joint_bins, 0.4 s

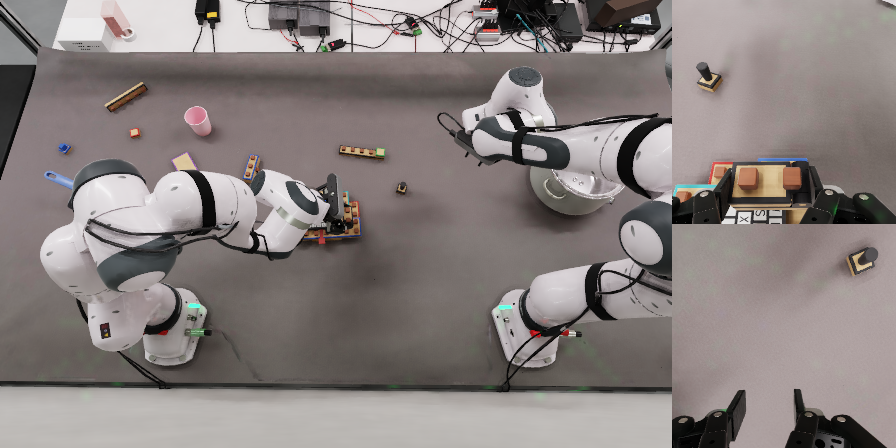R joints 3 -5 15 -141 1 135 -120, 439 -378 169, -1 -1 -100, 66 75 -1, 44. L joints -76 16 13 -133 -110 163 126, 272 4 104, 4 -63 -77, -100 -7 0, 64. Camera -154 26 1214, 34 1 -94, 1 -100 -1

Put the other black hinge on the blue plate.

128 128 129 128 127 127 129 125 130 133 127 131 109 120 147 66
